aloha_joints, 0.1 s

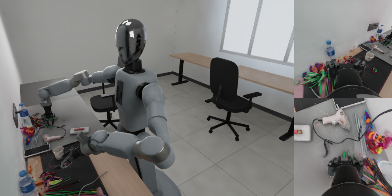R joints -9 28 -40 36 4 9 -73, 437 -664 17, 6 13 -99, 92 -39 0, 28. L joints 5 -31 64 -121 -80 13 -31, 495 24 174, 67 -53 -53, -62 -78 0, 90. Camera 549 940 927, -52 -74 -42, -82 57 0
[0.090, -0.547, 1.114, -2.111, -1.395, 0.235, -0.533, 0.88, -0.162, 0.486, -0.704, 0.631, 0.063, 0.162, -1.268, 0.27]

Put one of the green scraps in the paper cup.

[0.090, -0.547, 1.114, -2.111, -1.395, 0.235, -0.533, 0.88, -0.169, 0.495, -0.705, 0.623, 0.064, 0.164, -1.261, 0.27]
